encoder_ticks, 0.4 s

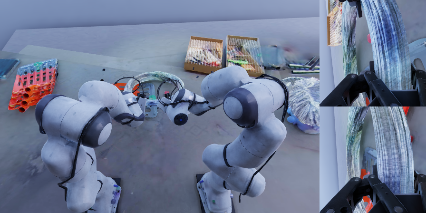R joints -42 14 67 -144 -142 151 52, 504 -67 143, 79 16 -60, -58 -12 -80, 48. L joints -80 8 55 -144 -140 152 42, 496 57 146, 60 -55 -59, -60 19 -78, 50. Camera -188 -17 1093, 56 -1 -83, -4 -100 -2
1566,2203,2813,410,430,3762,2645,48,1135,2135,2673,408,456,3776,2526,50

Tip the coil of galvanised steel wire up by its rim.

1571,2172,2746,515,726,3941,2323,14,1150,2107,2664,485,698,3817,2234,10
